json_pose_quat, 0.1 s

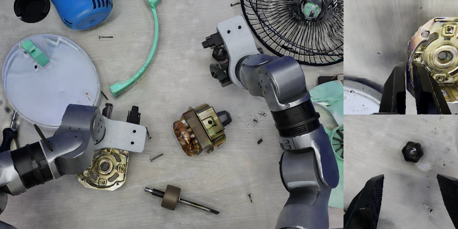R 373 -148 64, 42 17 -89, 32 -95 -3, 56. L 245 95 29, -4 -6 -100, -98 21 3, 7. Camera 134 -21 848, 19 -2 -98, -9 -100 0
{"right": {"position": [0.373, -0.148, 0.064], "rotation": [0.051, -0.961, -0.152, -0.227], "gripper": 0.056}, "left": {"position": [0.245, 0.095, 0.029], "rotation": [0.034, 0.627, -0.778, 0.010], "gripper": 0.007}}

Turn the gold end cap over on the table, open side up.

{"right": {"position": [0.379, -0.148, 0.066], "rotation": [0.040, -0.961, -0.151, -0.228], "gripper": 0.055}, "left": {"position": [0.250, 0.097, 0.027], "rotation": [0.027, 0.633, -0.774, 0.014], "gripper": 0.000}}
